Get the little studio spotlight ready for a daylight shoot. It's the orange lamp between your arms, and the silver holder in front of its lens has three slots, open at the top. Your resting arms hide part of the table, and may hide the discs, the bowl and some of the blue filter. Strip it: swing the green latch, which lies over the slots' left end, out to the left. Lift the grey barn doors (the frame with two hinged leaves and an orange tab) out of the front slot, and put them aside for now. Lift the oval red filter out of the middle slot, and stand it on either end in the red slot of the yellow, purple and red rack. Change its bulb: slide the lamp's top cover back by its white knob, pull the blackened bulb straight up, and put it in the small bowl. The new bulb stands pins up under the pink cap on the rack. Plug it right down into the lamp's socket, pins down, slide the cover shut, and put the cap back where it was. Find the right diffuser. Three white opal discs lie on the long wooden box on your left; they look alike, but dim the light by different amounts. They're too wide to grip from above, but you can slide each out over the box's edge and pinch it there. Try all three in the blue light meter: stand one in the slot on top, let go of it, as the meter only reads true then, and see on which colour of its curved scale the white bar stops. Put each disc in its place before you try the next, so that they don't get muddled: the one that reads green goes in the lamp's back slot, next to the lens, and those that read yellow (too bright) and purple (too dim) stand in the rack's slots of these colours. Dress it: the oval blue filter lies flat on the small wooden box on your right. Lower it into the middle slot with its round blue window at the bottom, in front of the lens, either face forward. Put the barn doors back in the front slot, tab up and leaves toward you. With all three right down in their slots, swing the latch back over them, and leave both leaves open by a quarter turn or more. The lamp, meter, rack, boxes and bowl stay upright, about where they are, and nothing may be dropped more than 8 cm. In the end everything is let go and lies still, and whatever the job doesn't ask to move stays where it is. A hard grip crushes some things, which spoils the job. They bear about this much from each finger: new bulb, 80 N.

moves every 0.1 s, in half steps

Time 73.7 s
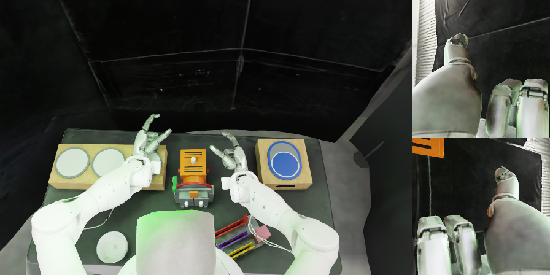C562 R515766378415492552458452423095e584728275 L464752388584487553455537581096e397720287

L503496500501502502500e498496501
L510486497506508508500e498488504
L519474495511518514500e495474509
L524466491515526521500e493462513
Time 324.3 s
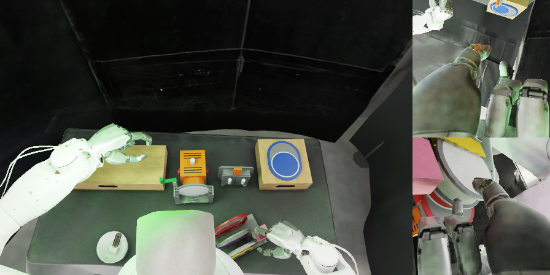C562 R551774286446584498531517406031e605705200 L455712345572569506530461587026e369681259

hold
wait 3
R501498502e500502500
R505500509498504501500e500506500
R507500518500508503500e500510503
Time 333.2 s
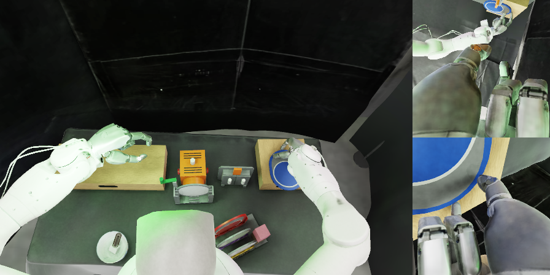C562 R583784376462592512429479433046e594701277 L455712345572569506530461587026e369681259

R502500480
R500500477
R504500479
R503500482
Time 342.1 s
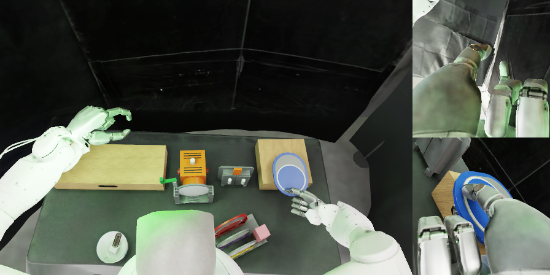C562 R583781335413499550501400501003e606691260 L442701361578559523507456590026e369679259

hold
hold
R457478520510490500500e496494508
R376428554530474499500e488482523
R360412559536472499500e486478524
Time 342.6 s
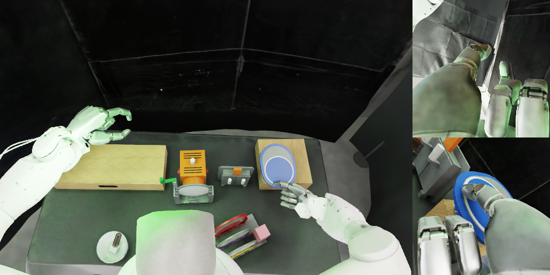C562 R567772342408494539501401488003e604689262 L442701361578559523507456590026e369679259

R430452528520486499500e492488512
R487492506
hold
hold
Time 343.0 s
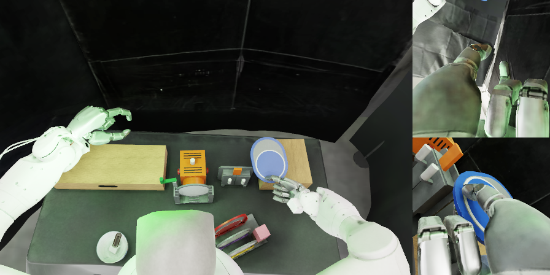C562 R562769344407493535501402483003e603687265 L442701361578559523507456590026e369679259

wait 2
R450468528513488494500e488488517
R336398571545466479500e460464553
R248338576574450474500e438442573
R284358539565456481500e444452558
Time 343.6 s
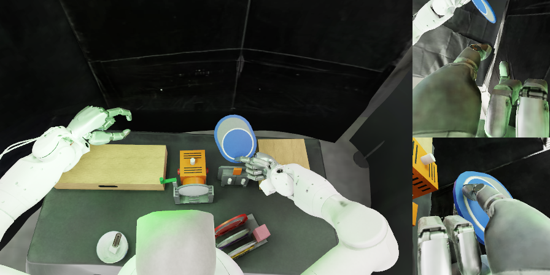C562 R527746355400498509497414449003e596680274 L442701361578559523507456590026e369679259

R403440507529480492500e473478524
R482490500506496498500
hold
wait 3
R457462514521492494500e484490513
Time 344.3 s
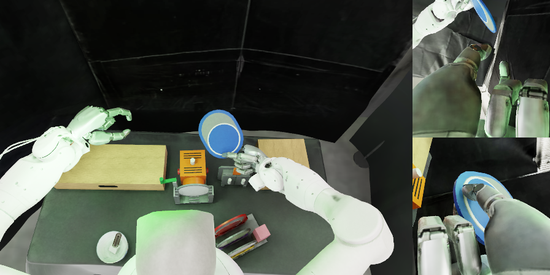C562 R520742356400500504498419442003e593678276 L442701361578559523507456590026e369679259

R356370532569474483500e446462538
R276296517604462482500e415442551
R308328486588466491500e428452538
R415426484539484497500e466480515
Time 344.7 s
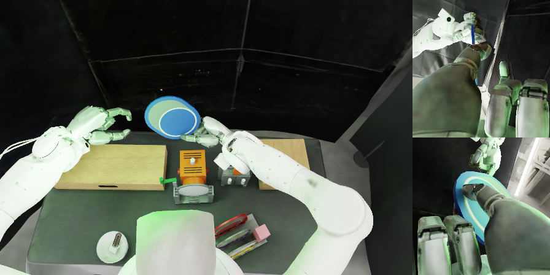C562 R484710358402514485509466407003e580669284 L442701361578559523507456590026e369679259

R485486497507498499500
hold
hold
hold
L501494504497498497500e501498502
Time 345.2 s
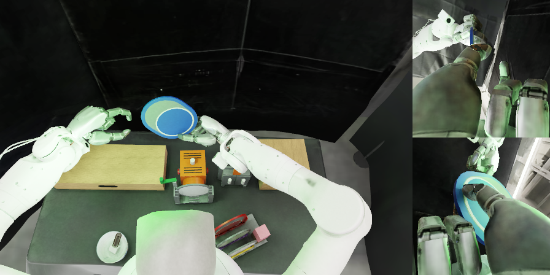C562 R483709358402515485509467406003e579668285 L442701361578559523507456590026e369679260

L504474515494492492500e504492505
L509452526487486484500e508486509
L514436533480482478500e510480512
L518428535473480476500e513474516
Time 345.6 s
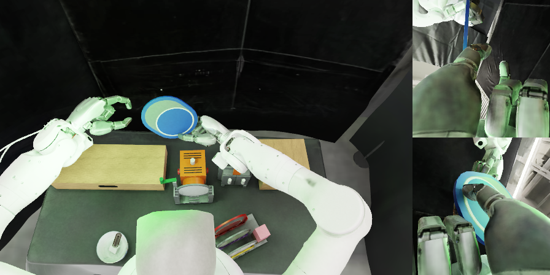C562 R483709358402515485509467406003e579668285 L444690367582551525491468594026e371675262

L523424528470482476500e515470516
L528426519465484477500e516468513
L533434509465488479500e517466512
L536444499468492482500e516468510
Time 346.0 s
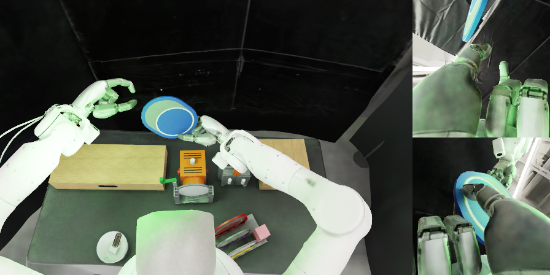C562 R483709358402514485509467406003e579668285 L450676370588542522477495597026e374669264

L532456492470496486500e513474507
L525468490477498490500e511480504
L515482493486498496500e507486502
L507492497e503494500
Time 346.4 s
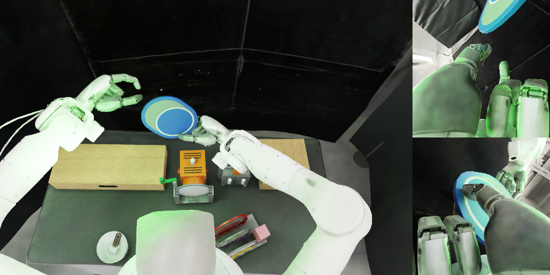C562 R483709358402514485509467406003e579668285 L455670368590540518476511596026e376665265

hold
hold
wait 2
L519494495492500496500e507492505
L555486481474502493500e521474514
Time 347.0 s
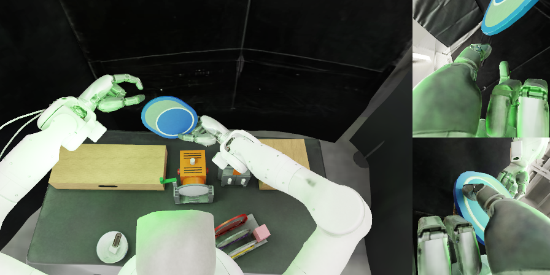C562 R483709358402514485509467406003e579668285 L458669367591539516476517595026e377664266

L565484475471504493500e525468515
L536492487487502497500e513482507
L506498498
hold
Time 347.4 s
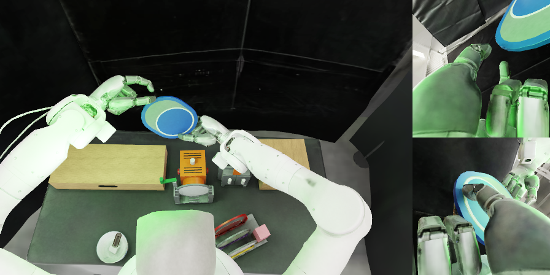C562 R483709358402514485509467406003e579668285 L464668365592538511477526594026e380661267

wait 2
L502506499
L503510497
L503512497500502500500
L503510497
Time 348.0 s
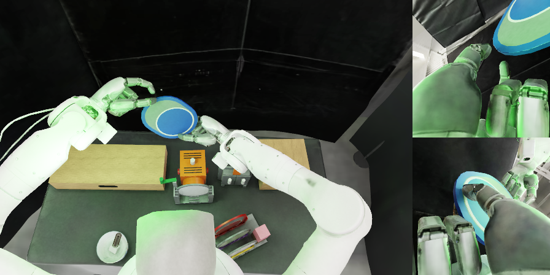C562 R483709358402514485509467406003e579668285 L465670364592538511478526594026e379661268

L503510497
L503508500
L501506502
L502506499500502497500
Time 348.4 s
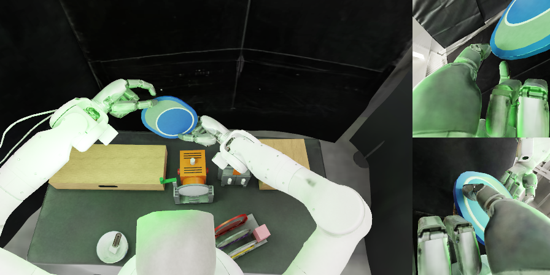C562 R483709358402514485509467406003e579668285 L465671364592538510478526594026e379661268

L502506499
L502508499
L503506497
L502506499
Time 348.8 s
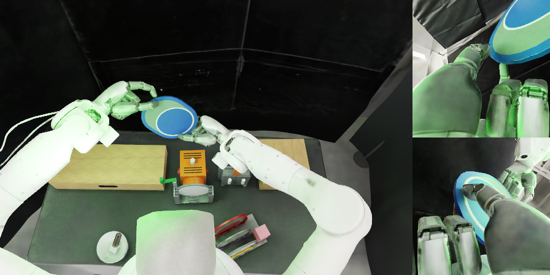C562 R483709358402514485509467406003e579668285 L466673364592537510479527594026e379662268

L502506499
L502506499
L503506500
L503508500500502500500
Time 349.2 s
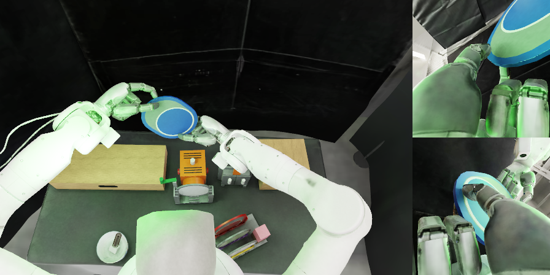C562 R483709358402514485509467406003e579668285 L466674364592537510479527594026e379662268

L502508499
L500504500
L500500500502500499473
L500500500502500499473
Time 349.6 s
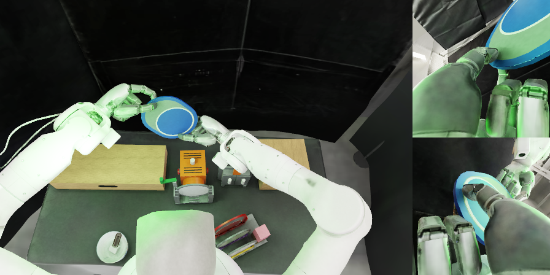C562 R483709358402515485509467406003e579668285 L466675363592537509480526594006e379663268

L500500500500500500495
hold
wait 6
R500500500500500500528
R500500500500500500528
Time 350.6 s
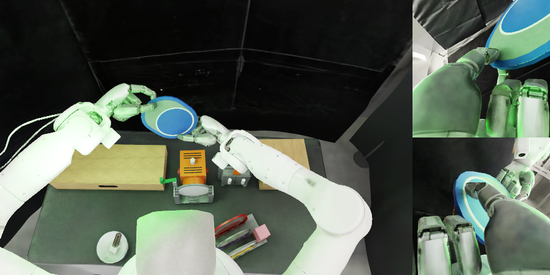C562 R483709358402515485509467406017e579668285 L466675363592537509480526594005e379663268

R500500500500500500518
hold
hold
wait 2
R502506499
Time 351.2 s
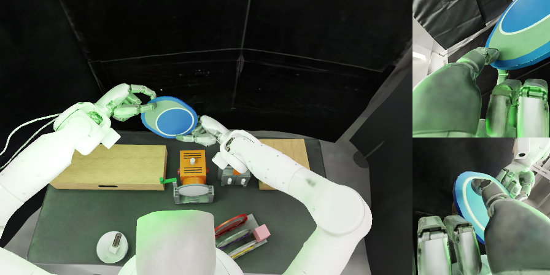C562 R483709358402514485509467406026e579668285 L466675363592537509480526594005e379663268

R503510497
R503512497
R502510499
R502510499
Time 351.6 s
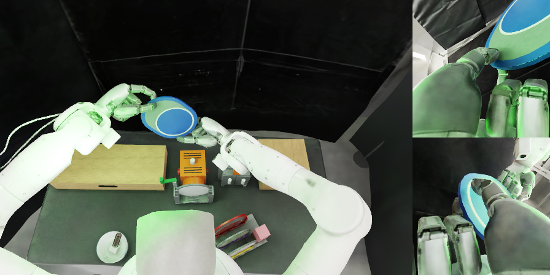C562 R483711358402514485509467406026e579669285 L466675363592537509480526594005e379663268

R502508499e510516500
R503508497e510516500
R503510497
R502508499
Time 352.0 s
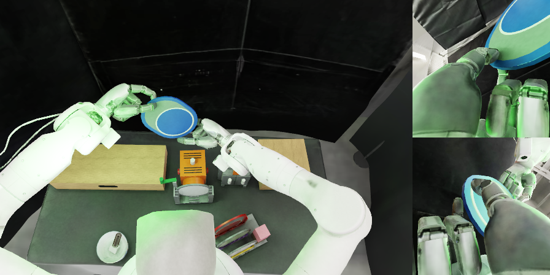C562 R484712357402514485509467406026e580671285 L466675363592537509480526594005e379663268

R502508499
R502508499
R502508499
R503508497e508514501
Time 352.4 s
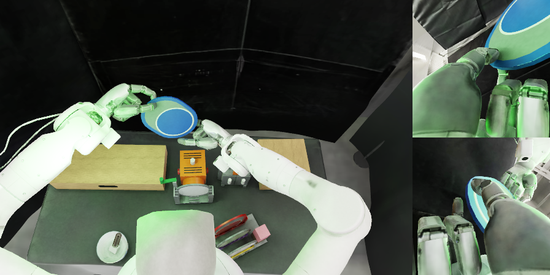C562 R484713357402514485509467406026e581672285 L466675363592537509480526594004e379663268

R502510496e510516500
R502508499
hold
hold
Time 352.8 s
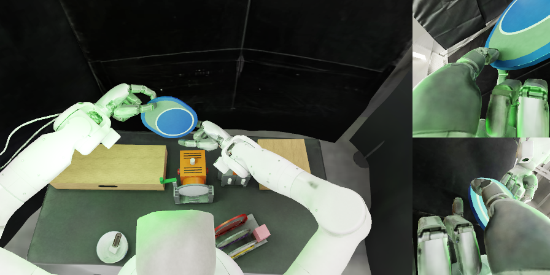C562 R484714357402514485509467406026e581673285 L466675363592537509480526594004e379663268

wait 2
R504514502503500487500e494490499
R526546513511500453500e483458495
R569568534522506416500e470422486
R627558562530516394500e460402470
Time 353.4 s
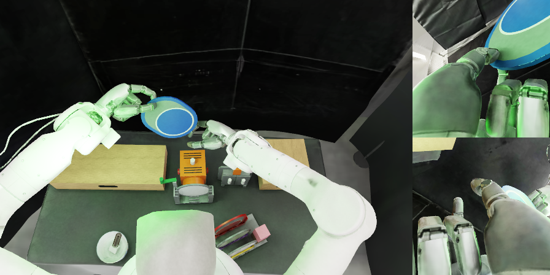C562 R496725362418557493493477403026e578663282 L466675363592537509480526594004e379663268

R672518579535526391500e459400459
R678474577537528409500e463416455
R626462550526520443500e476446468
R551480518509508480500e489478486
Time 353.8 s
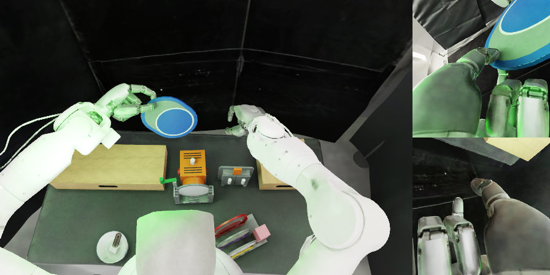C562 R526722375461590518472507404026e571648275 L466675363592537509480526594004e379663268

R508496504
hold
hold
hold
L522532492498502507498e508496509
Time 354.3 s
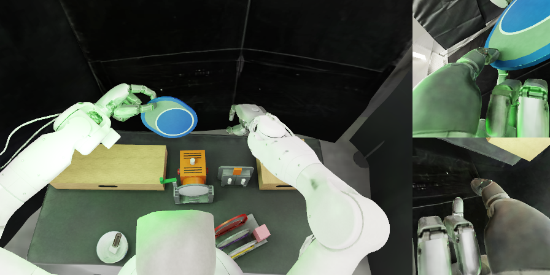C562 R526722375462591518472508404026e571648275 L467676363592538509480526594004e380662269

L571612470491506528498e530484530
L611696433488512549498e554474551
L611728399489518556498e569474560
L581702388492520548498e567480554
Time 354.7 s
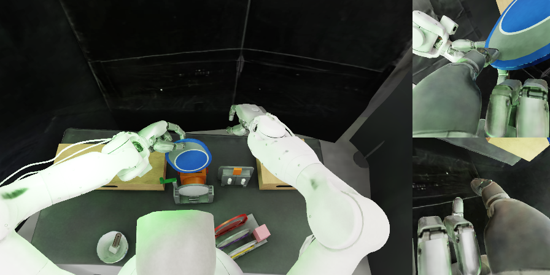C562 R526722375462591518472508404026e571648275 L487714347575566497480526595004e389658278

L544630418496514529498e546488535
L515550465497506513498e520496515
L502510493
hold
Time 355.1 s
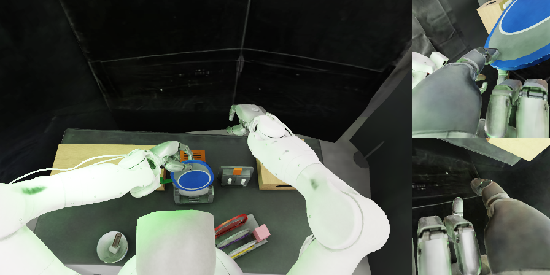C562 R526722375462591518472508404026e571648275 L491725340568573493482526595004e395656282

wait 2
L505512496504500505498e509496505
L515536483513506516498e534486516
L523560468524512527498e560474523
L525566461531516529498e577470525
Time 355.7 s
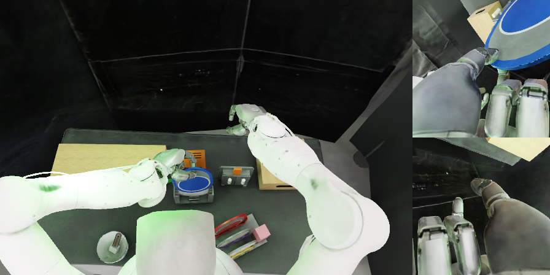C562 R526722375462591518472508404026e571648275 L494734336558582499485511598004e403653285

L521556460527518524498e573474520
L514536470518514516498e551484512
L506514488508506507498e522494505
hold
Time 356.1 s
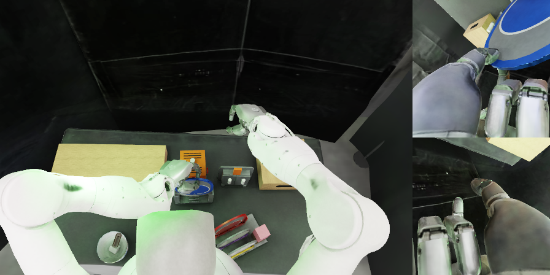C562 R526722375462591518472508404026e571648275 L496740331550587504493499600004e412650287

hold
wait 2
L499508508500498500498
L497518515
L497522515498496501498
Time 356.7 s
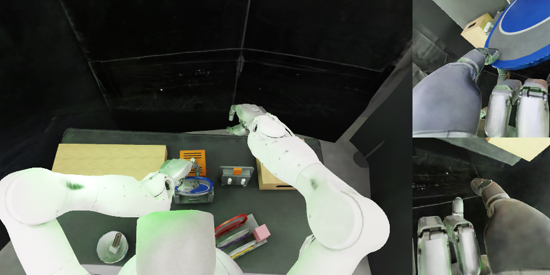C562 R526722375462591518472508404026e571648275 L496742333550587505491499600004e413651288

L498514510e524494504
L500516503e525492503
L501520502
L500526500
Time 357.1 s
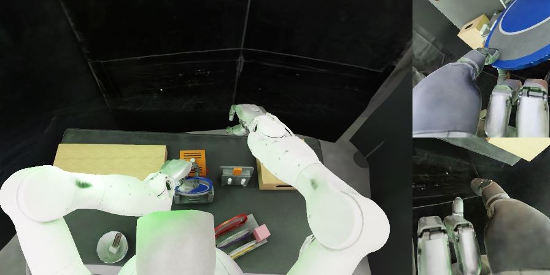C562 R526722375462591518472508404026e571648275 L496746334550587506490499600004e417652290

L502526499
L499518498
L499516498
L497520500
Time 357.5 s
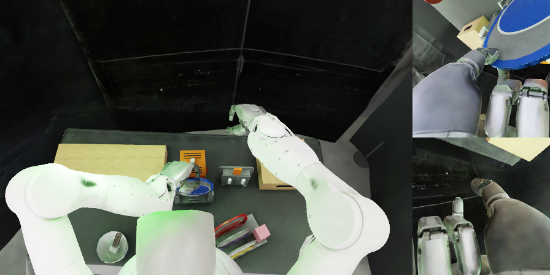C562 R526722375462591518472508404026e571648275 L496749335550586506490498600004e418654292

L496522498
L496524495e515504506
L497528493e516506507
L497532493
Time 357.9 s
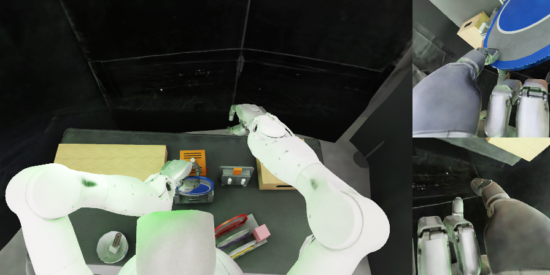C562 R526722375462591518472508404026e571648275 L496748335551585508490497599004e418653291

L500500500500500500499
L500500500
L500508500
hold
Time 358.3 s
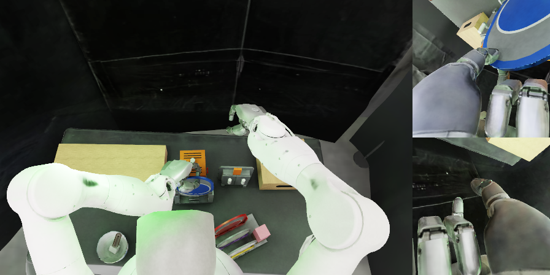C562 R526722375462591518472508404026e571648275 L497749336551585508490497599004e419653292

hold
hold
L500488500
L500476500
L500472500
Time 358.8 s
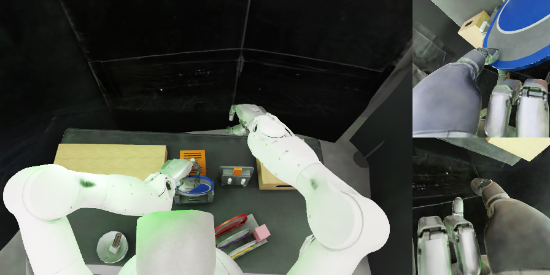C562 R526722375462591518472508404026e571648275 L497746336551585508490497599004e418652290

L500472500
L498470501
L498474501
L501486502
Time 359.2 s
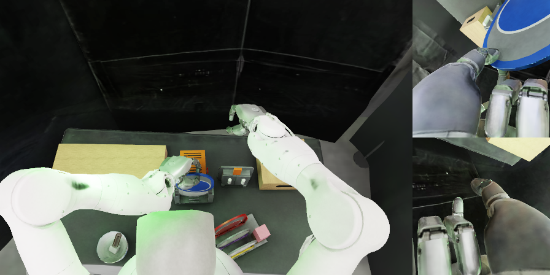C562 R526722375462591518472508404027e571648275 L497740336551585508490497599004e416649288

hold
hold
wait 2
L496510495504496505499
L494522489509492508499
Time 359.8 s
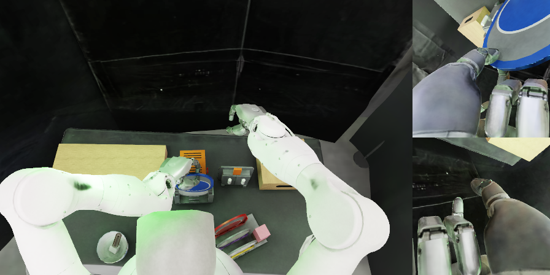C562 R526722375462591518472508404027e571648275 L496741335550586510489495599004e417649288

L497518490508494507499
L501518494
L502524499
L500528500e523506510
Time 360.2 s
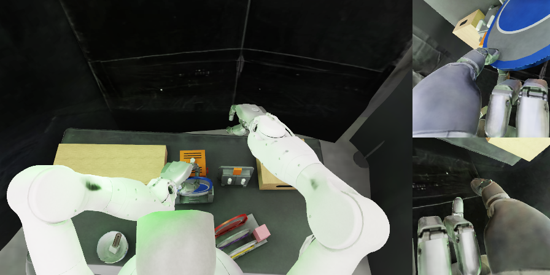C562 R526722375462591518472508404027e571648275 L496746334548587515486491599004e422649290

L500526500e525506508
L498522494
L500500500500500500499
L500500500
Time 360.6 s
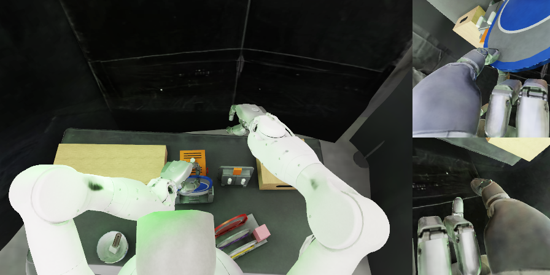C562 R526722375462591518472508404027e571648275 L497745335549586516486490599004e423649290

L499504498
L499496498
L498496501
hold
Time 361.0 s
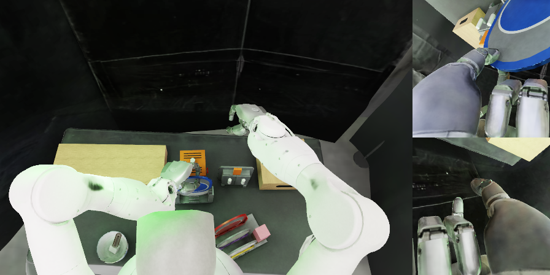C562 R526722375462591518472508404027e571648275 L496745335548586515486491599004e423649290

hold
L500488500
L500476500
L501470502
L501472502
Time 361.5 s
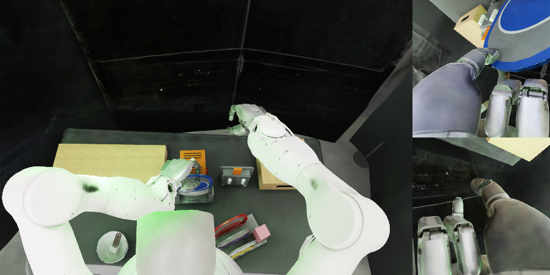C562 R526722375462591518472508404027e571648275 L497741335548586515486491599004e422646287

L500484500
L498496501e509492495
Le510494497
hold
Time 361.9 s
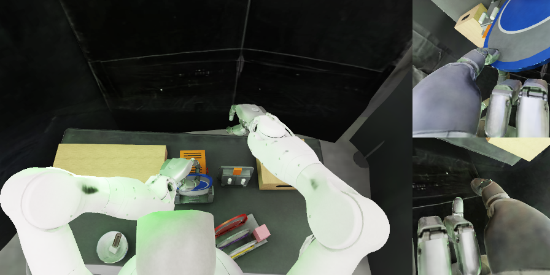C562 R526722375462591518472508404027e571648275 L496740335548586515486491599004e422645286

hold
hold
L499510498502500496499
L496522495499502493499
L496524495498502494499
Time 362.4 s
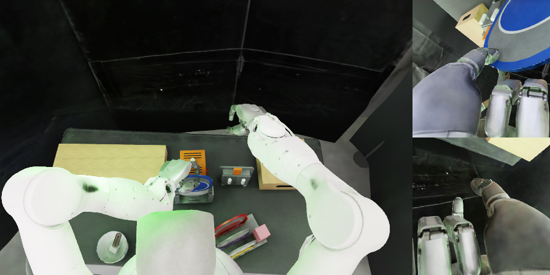C562 R526722375462591518472508404027e571648275 L496742334551585515486491599004e422647288

L497522497
L500524497
L502528499
L502526499
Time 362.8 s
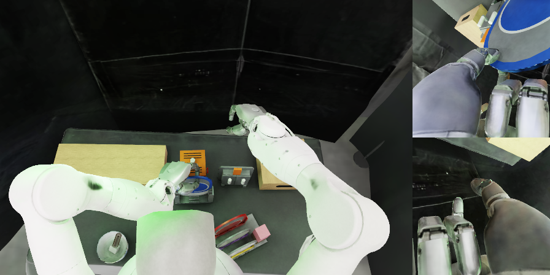C562 R526722375462591518472508404027e571648275 L496746335552584516486490599004e422650290

L499520496
L500500500500500500499
L500500500
L499496496
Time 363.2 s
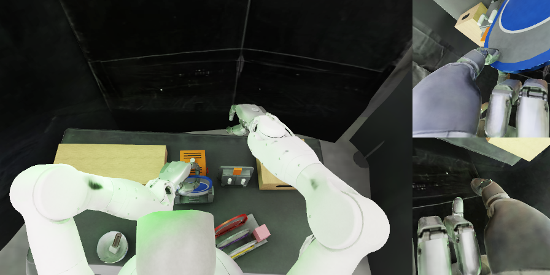C562 R526722375462591518472508404027e571648275 L496746335553583516486489598004e422651291

L499494498
Le499498498
hold
hold
L500488500
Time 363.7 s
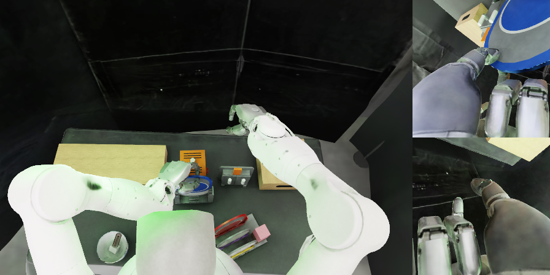C562 R526722375462591518472508404027e571648275 L496745335552584516486490599004e422650290

L500476500
L500472500
L500474500
L500486500
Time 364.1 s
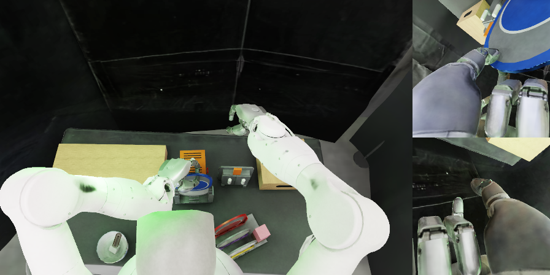C562 R526722375462591518472508404027e571648275 L496740335552584516486490599004e420647287

hold
hold
hold
L500504500
L499506498
